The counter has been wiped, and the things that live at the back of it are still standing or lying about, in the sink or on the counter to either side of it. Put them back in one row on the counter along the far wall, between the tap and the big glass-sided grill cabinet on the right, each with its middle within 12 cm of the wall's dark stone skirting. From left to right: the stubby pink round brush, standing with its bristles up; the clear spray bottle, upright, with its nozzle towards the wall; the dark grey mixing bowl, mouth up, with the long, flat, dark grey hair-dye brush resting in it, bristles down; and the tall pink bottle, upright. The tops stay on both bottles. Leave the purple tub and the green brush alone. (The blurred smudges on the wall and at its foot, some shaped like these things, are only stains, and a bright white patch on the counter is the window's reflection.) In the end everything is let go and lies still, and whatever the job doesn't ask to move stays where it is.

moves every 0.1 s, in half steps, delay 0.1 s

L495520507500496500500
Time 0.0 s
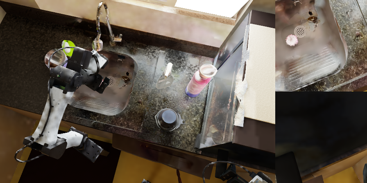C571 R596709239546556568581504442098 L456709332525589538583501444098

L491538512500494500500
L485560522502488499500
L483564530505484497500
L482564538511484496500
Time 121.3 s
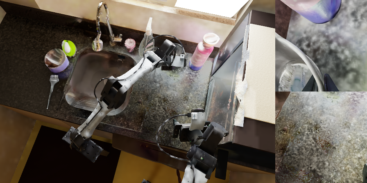C571 R547720289486569571599512508097 L551766380561574529496539408009

R527526478493500483500 L493544495495502507492
R527526478493500483500 L495542496495502507492
R529526479493502483500 L495534496494500506492
R527526483490502487500 L496520497
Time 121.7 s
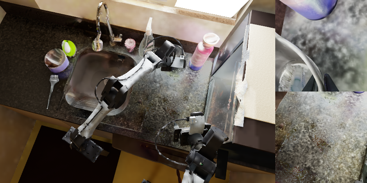C571 R548719286489568573599504512097 L550770380560575527494539408009

R526528490491504491500 L496504497
R524532494488504495500 L496504497
R525532495489506497500 L496504497
R522532494487506498500 L496506497
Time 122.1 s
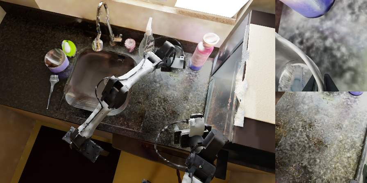C571 R548719284491567573599500513097 L550771380560575527494538408009

R522532494487506498500 L496506497
R519530496488506500500 L498504497
R512526498491504500500 L498504497
R506520499492502502500 L498504497
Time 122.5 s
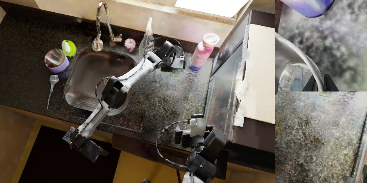C571 R551721284493569572599498511097 L550771380560576527494538408009

R502510499 L499504498
L499504498
L499504498
R500496500 L499504498
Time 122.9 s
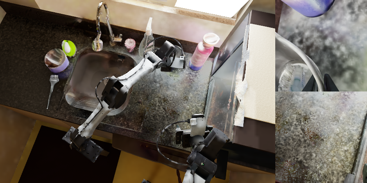C571 R551723284493571570599499510097 L550771380559576527494538408009

R500496500 L499504498
R500496500 L499504498
R499494503 L499504498
R499494503 L499504498
R499494503 L499504498
R499494503 L499504498
R499494503 L499504498
R499494503 L499504498
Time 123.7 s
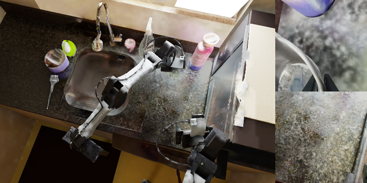C571 R551723284493572569599500510097 L550771380559576527494538408009

R498496501 L499504498
L499504498
L499504498
L499504498
L499504498
L499504498500502500540
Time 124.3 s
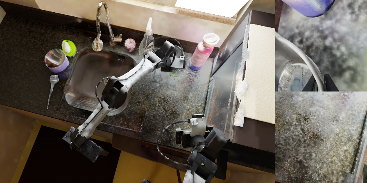C571 R551723284493571570599499510097 L550771380559576527494538408009

L499504498500502500540
L502500499500502500540
L507482505507502496515
L514468508509502492508
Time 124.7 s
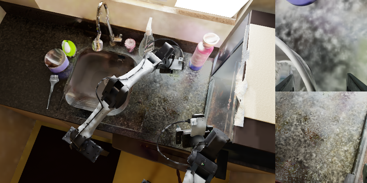C571 R551723284493571570599499510097 L548776379557579524494533406054

L514464508509502492500
L512466509509502492500
L511468508508502493500
L507458505508502493500
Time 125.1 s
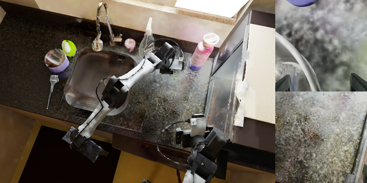C571 R551723284493571570599500510097 L548775379557578525494534406061

L503448501508502493500
L496418497509502492500
L490390494513502490500
L471360489514500488500
